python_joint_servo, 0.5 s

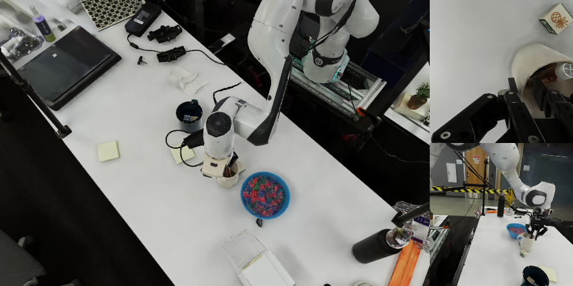R joints -17 38 18 -100 -15 135 -62, 661 -4 93, -1 1 -100, -95 32 1, 25. Camera 1008 279 1188, -35 -30 -89, -66 75 0
arm.servo_j([-0.296, 0.658, 0.321, -1.746, -0.267, 2.364, -1.075])
arm.gripper.move(0.025)

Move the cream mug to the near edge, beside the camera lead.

arm.servo_j([-0.287, 0.678, 0.317, -1.723, -0.283, 2.360, -1.055])
